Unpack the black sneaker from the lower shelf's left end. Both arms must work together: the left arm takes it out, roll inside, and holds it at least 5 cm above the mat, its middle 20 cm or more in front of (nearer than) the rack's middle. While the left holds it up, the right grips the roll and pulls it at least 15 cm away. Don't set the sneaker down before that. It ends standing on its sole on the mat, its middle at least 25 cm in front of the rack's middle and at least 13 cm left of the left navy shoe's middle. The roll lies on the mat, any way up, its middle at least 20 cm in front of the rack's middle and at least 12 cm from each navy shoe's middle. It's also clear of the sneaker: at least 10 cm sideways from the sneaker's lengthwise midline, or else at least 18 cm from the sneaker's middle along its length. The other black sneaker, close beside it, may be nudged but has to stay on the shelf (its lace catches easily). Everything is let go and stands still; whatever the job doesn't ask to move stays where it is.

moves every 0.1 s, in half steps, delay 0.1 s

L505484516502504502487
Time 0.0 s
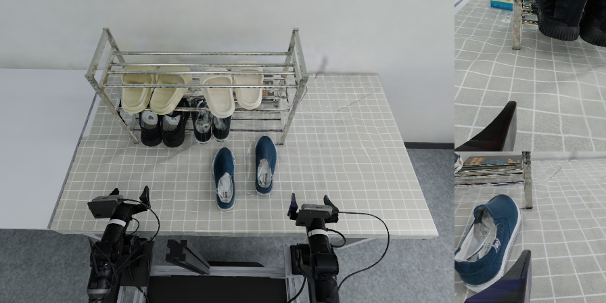C561 R564695317510534593599498490099 L414697327501537593599490502100

L510468531506506504487
L519444563513510507493
L524426586519514511500
L528426604523514512500
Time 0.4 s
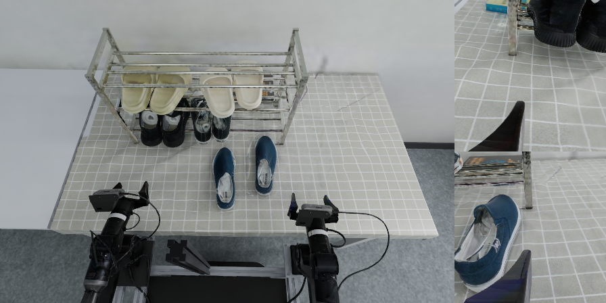C561 R564695317510534593599498490099 L415694332504537593600492499087

L530434612523514512500
L525454598521512510500
L522470583517508509500
L514482549512504503500
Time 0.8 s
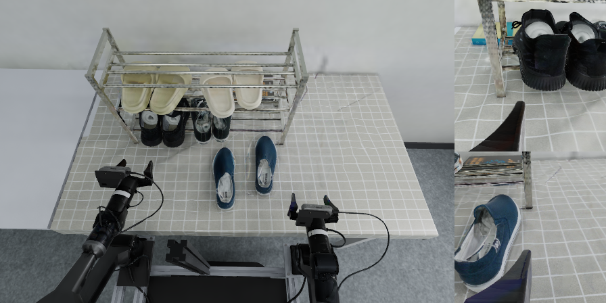C561 R564695317510534593599498490099 L419686348509529595600499491087

L506488526508502501500
L503492510
L502494506
L502494506
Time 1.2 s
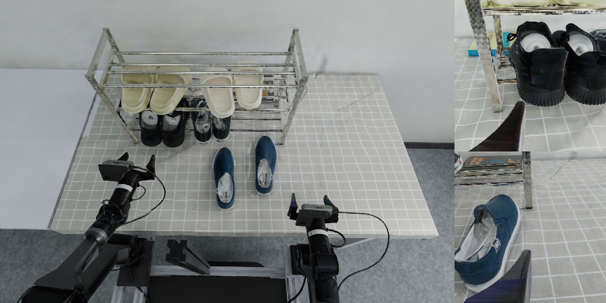C561 R564695317510534593599498490099 L421684352510526596599501490087

L500494506
L500496504
L500496502
hold
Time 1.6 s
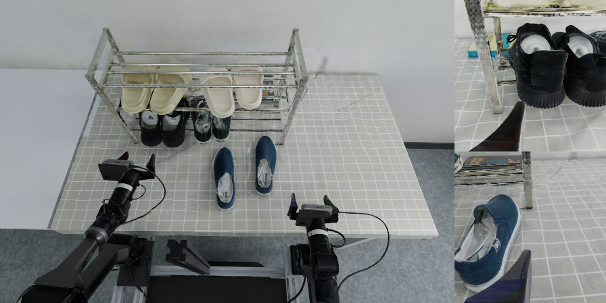C561 R564695317510534593599498490099 L421684353510525596599501490087

hold
hold
hold
hold
L499514518496498498500
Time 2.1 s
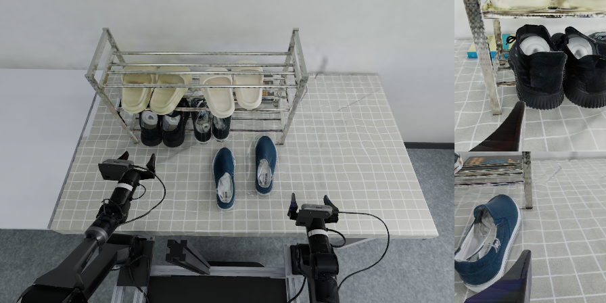C561 R564695317510534593599498490099 L421684353510525596599501490087

L499528534494494494500
L499546562493490492500
L496558581495488492500
L495554595500486498500
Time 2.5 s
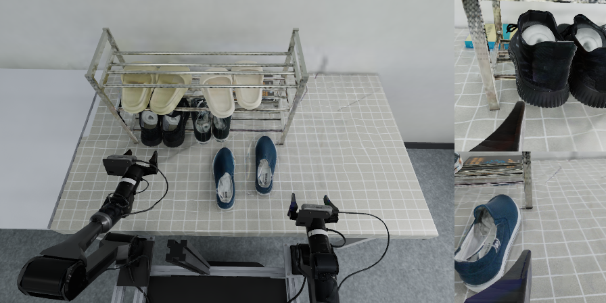C561 R564695317510534593599498490099 L421690360508530595600497493087

L497548598504486500500
L497528592508488501500
L496516583510490503500
L495506571508494503500
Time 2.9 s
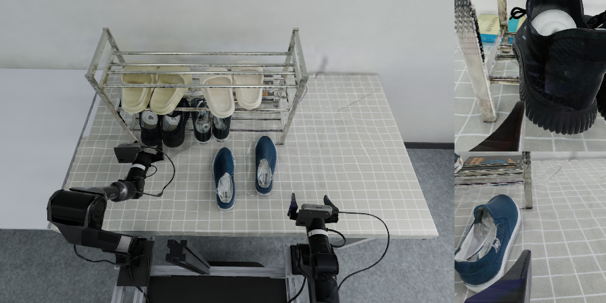C561 R564695317510534593599498490099 L421699376502530595600496499087

L497502562508496503500
L496500552506496504500
L496500548506496504500
L494498531504496504500
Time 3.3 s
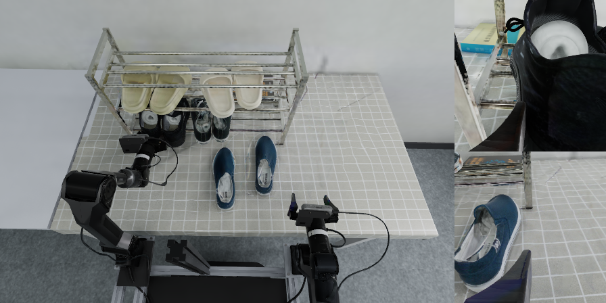C561 R564695317510534593599498490099 L421700387501526596600497500087

L493498515
L494500502
L494500500
L494500498
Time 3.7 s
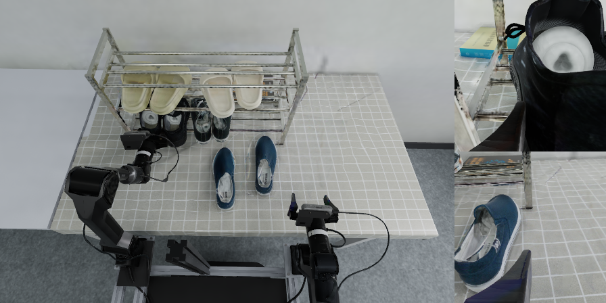C561 R564695317510534593599498490099 L421700390500525597600498501087

L496500498
hold
hold
hold
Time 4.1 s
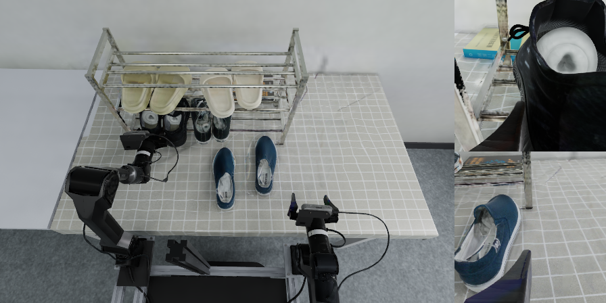C561 R564695317510534593599498490099 L421700390498525597600498502087

hold
hold
R500500500500500500460 L500500498500500500460
R500500500500500500460 L500500500500500500460
R500500500500500500460 L500500500500500500460
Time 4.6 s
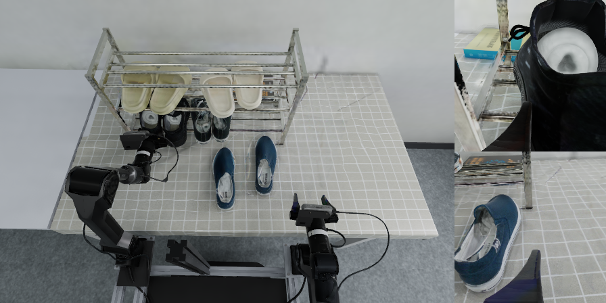C561 R564695317510534593599498490075 L420700390498525597600498502078

R500500500500500500460 L500500500500500500460
R476486506493490511470 L499492490500502500460
R455470513488482523487 L499482480
R416444524477470538500 L499482460
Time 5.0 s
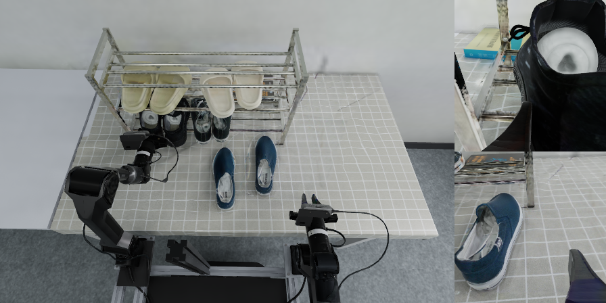C561 R562694318507537593600500493024 L420700389498525597600498502078

R386426533467462547500 L496482446500504498490
R360420534461462547500 L495480428500506500490
R348422533459466545500 L496478418500508502490
R344428528459476537500 L497472408499510508490
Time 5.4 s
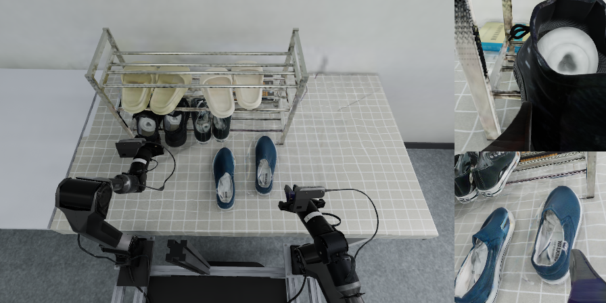C561 R543683322475551582596527512023 L419699379499528596600499501078

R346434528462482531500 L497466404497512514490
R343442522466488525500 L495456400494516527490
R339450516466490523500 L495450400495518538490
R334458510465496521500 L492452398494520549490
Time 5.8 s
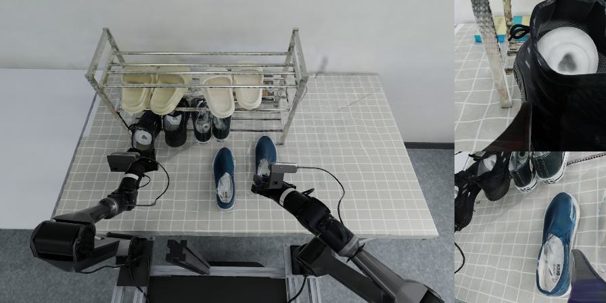C561 R516672326456562565587547515023 L417694362502532595600507495073

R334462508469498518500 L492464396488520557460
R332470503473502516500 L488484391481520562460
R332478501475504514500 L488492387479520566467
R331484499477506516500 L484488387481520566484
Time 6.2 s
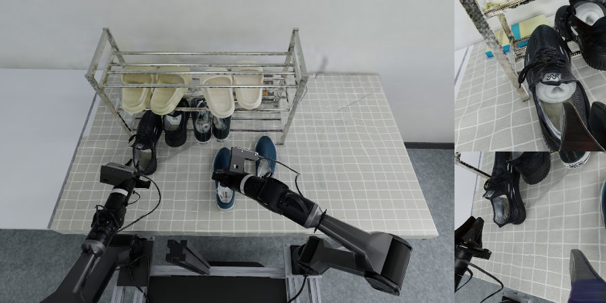C561 R488667328448568552581558505023 L416686345503535594592536483008

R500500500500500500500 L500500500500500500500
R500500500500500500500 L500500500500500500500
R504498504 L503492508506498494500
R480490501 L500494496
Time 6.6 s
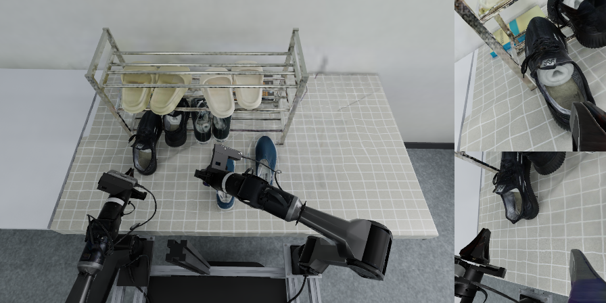C561 R479667327447570549580560501023 L415685338502537593585549479000

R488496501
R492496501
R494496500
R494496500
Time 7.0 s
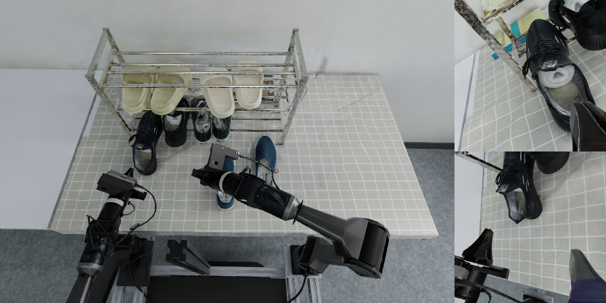C561 R477667327447569548580561501023 L415684338502537593585548479000

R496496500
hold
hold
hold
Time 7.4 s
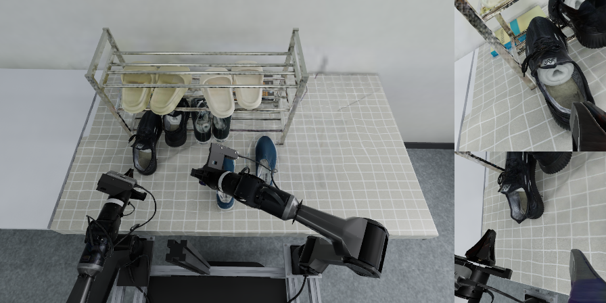C561 R477666327446569548579561501023 L415685338502538593585548479000

hold
L500508506499496488540
L499520510498490476540
L494542521497480460540
L490562527494474448540
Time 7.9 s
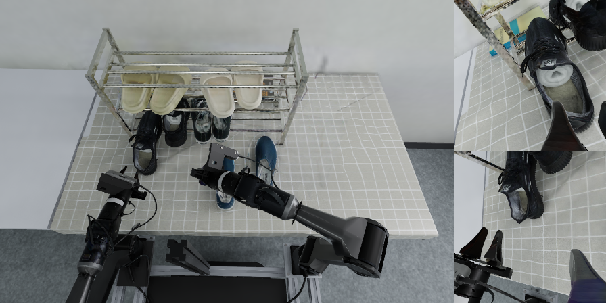C561 R477666327446569548579561501023 L416686339503538593589542481039

L486572529492472448540
L484574531495474454538
L486560527496480468521
L490544523498488478507
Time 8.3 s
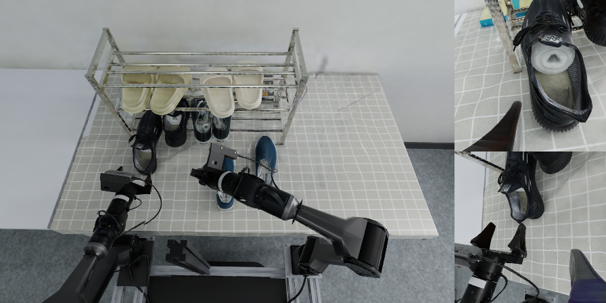C561 R477666327446569548579561501023 L414697344501542591598516491095

L495524512499496490500
L498514504
L498510498
L496510496
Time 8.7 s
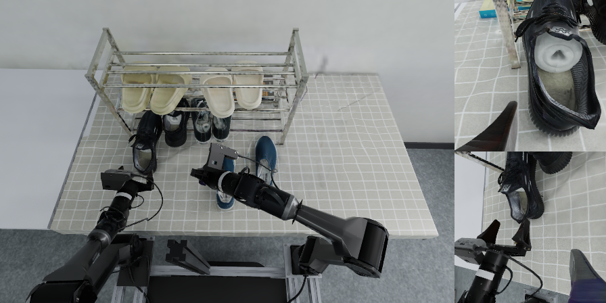C561 R477666327446569548579561501023 L414700346501542591599510494098

L496510496
L498510496
L498508496
L498506498
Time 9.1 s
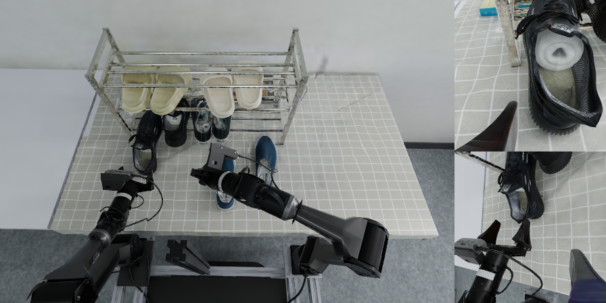C561 R477666327446569548579561501023 L414701346501543590599510494098

hold
hold
hold
hold
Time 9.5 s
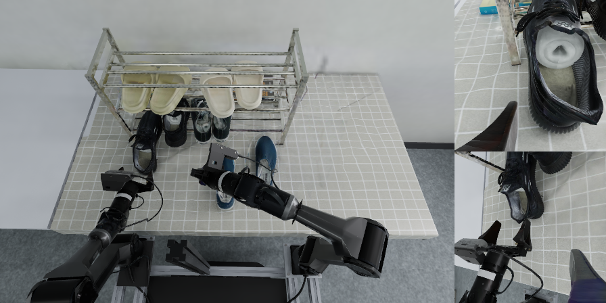C561 R477666327446569548579561501023 L414701346501543590599509494098

L495516508498500500500
L491532517496500498500
L499542534496506496500
L508544548499512492500
L510534557505514492500
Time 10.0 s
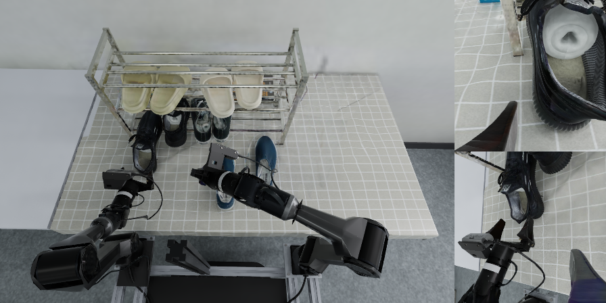C561 R477666327446569548579561501023 L412708349501547588599508494098

L511520563512512493500
L511508563516510497500
L508506558516506499500
L505500538512504501500
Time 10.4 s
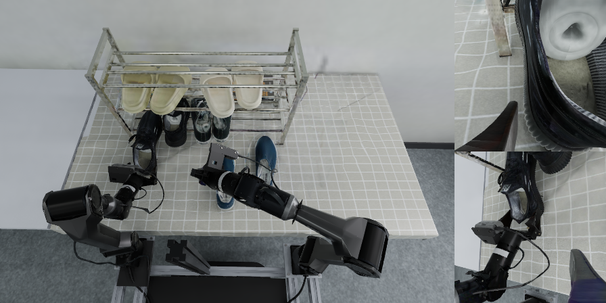C561 R477666327446569548579561501023 L413715358508545589599504489098

L504496522508502501500
L503494512
L503494508
L503494508
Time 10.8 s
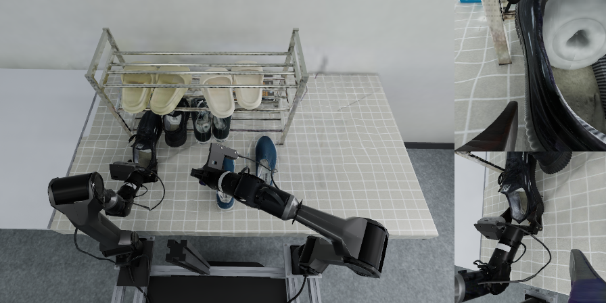C561 R477666327446569548579561501023 L413715360509543590599504489098

L503494508
L504494506
L504496504
L500496504
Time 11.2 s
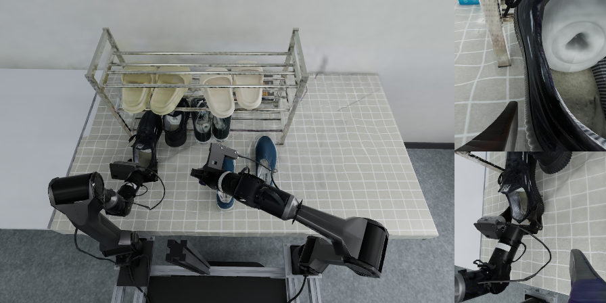C561 R477666327446569548579561501023 L414715361509542590599504488098

L498498502
L498498502
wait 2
L500494504500500500487
L503488508500500500487
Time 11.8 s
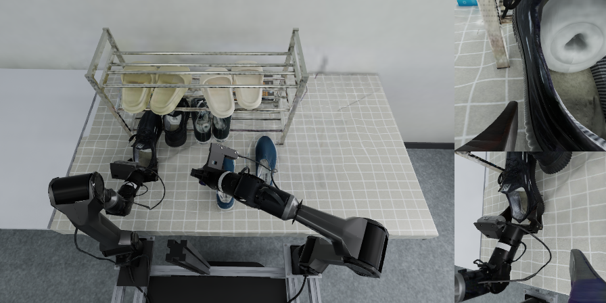C561 R477666327446569548579561501023 L414715361509542590599505488096

L502490506500500500493
L504494502
hold
hold
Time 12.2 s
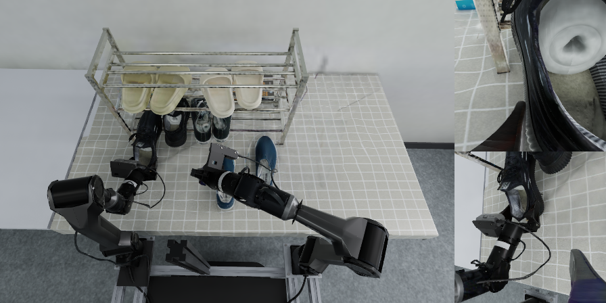C561 R477666327446569548579561501023 L414713362509542590599506487086

hold
hold
hold
hold
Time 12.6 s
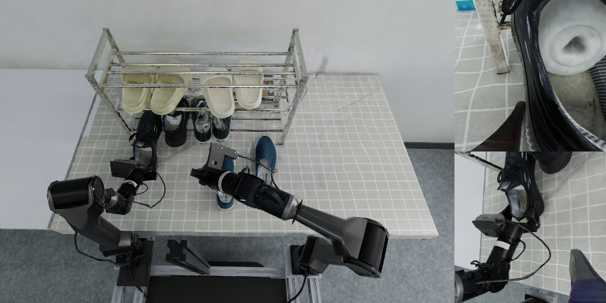C561 R477666327446569548579561501023 L414713362509542590599506487086

hold
hold
L500502500500500498460
L500500500500500498460
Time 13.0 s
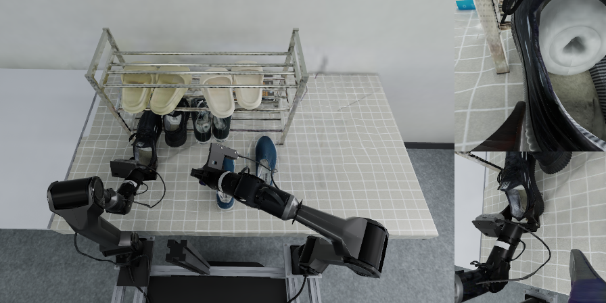C561 R477666327446569548579561501023 L414713362509542590599505487081

L500500500500498500460
L500502500500500500460
L503490486497494492460
L506478473495490486490
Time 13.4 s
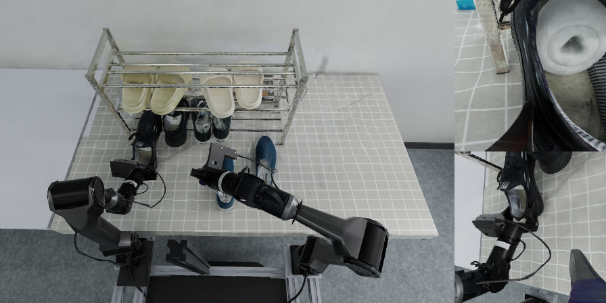C561 R477666327446569548579561501023 L414713362509542590599505488075

L511468453491488483490
L512460443491486485490
L509462435489490491490
L507470429486492495490
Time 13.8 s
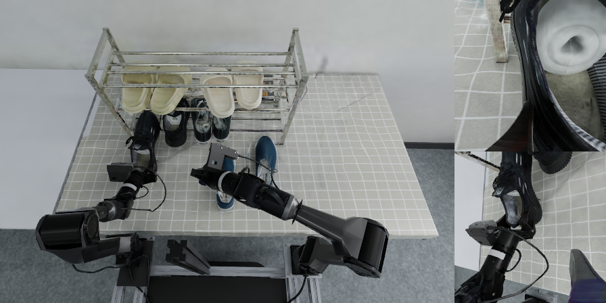C561 R477666327446569548579561501023 L416708355507546589600496494075

L502486424478496500490
L500500422472498502490
L497522430460500507490
L496534444451504510490
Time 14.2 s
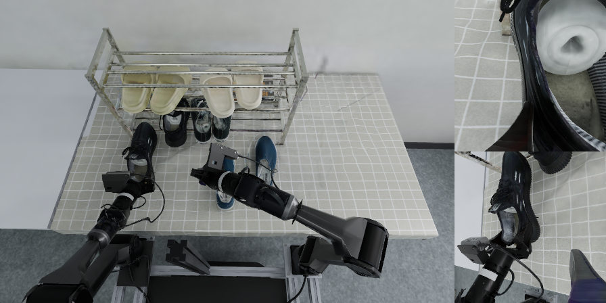C561 R477666327446569548579561501023 L416707342503558581600495499075

L498532468455506509490
L499526486463508509490
L502508502480508505490
L501500508492506505490
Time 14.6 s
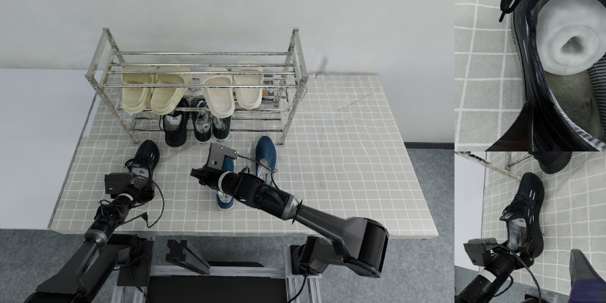C561 R477666327446569548579561501023 L415713335502577563600499498075

L499492510
L499490510
L499490510
L499492510
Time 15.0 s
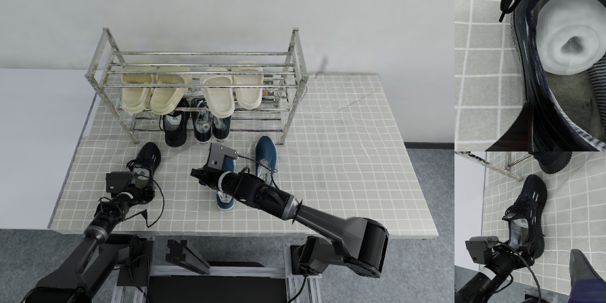C561 R477666327446569548579561501023 L416713335502579561600499497075

L499492510
L498496506
L498496506
L498496504
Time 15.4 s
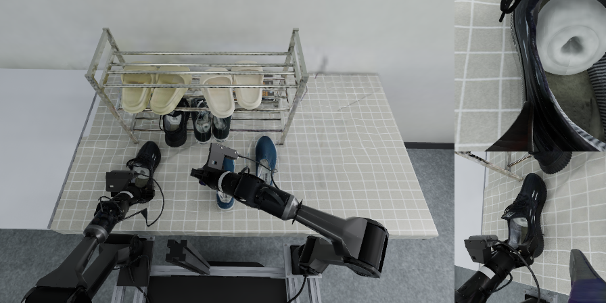C561 R477666327446569548579561501023 L416713335502579561600500497075

hold
hold
hold
hold
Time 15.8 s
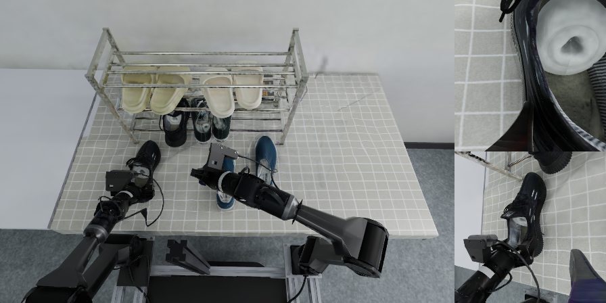C561 R477666327446569548579561501023 L415712336502579562600501496075

hold
L503504520
L505508538
L506508554502500498490
L506506560
L506506560504502500490
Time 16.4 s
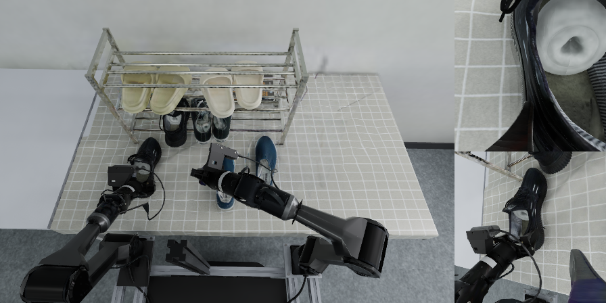C561 R477666327446569548579561501023 L415714342502579561600500497075

L506504560
L506486548514502499490
L505470538522502498490
L504456526528502498490
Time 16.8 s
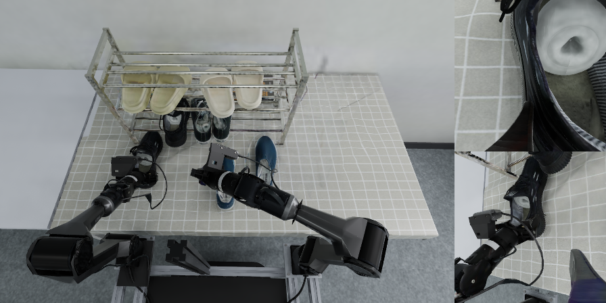C561 R477666327446569548579561501023 L416714351502577564600500497075

L503446520530502498490
L506434522534502497490
L504426526538502499490
L503450516526502500490
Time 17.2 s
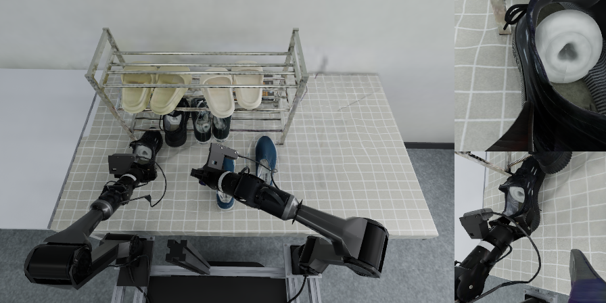C561 R477666327446569548579561501023 L416706354502567574600500497075

L502472506514502499490
L504490500506502500490
L504496496
L504496496
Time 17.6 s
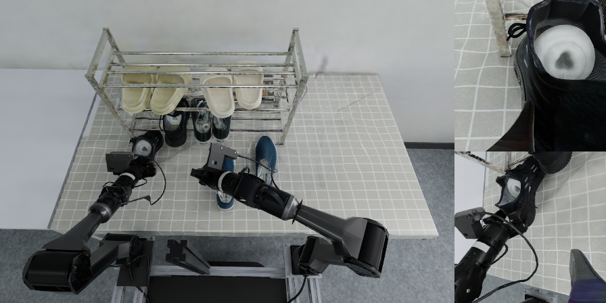C561 R477666327446569548579561501023 L416702356503561579600500496074

L502496496
hold
hold
hold
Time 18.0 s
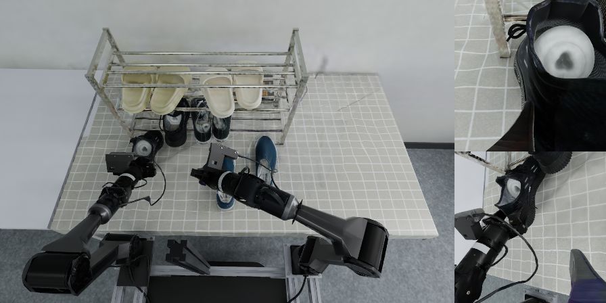C561 R477666327446569548579561501023 L417702356503560580600500496074

hold
hold
hold
L498496478
